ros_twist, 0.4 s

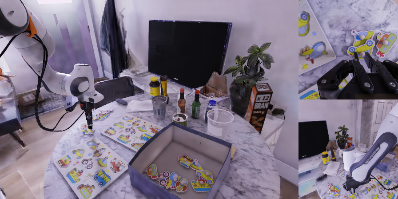R 496 343 40, -12 4 -99, 48 88 -3, 22. Camera 147 -421 599, 66 58 -48, 64 -77 -6

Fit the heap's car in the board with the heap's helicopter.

twist: {linear: {x: -0.011, y: -0.003, z: -0.026}, angular: {x: 0.00, y: 0.00, z: 0.00}}
gripper: {position: 0.023}
